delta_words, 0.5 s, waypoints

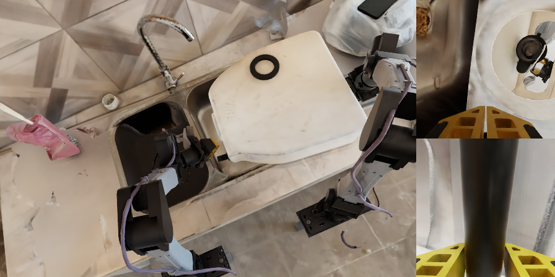R 330 865 471, -1 96 29, 37 27 -89, 28. L -136 873 308, 76 43 49, 34 -90 26, 0. Camera 914, -17 92 35, 98 18 0

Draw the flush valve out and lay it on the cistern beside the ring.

R right 21 up 21 away 20 tipnear 2 tipleft 3 close 28 L right 0
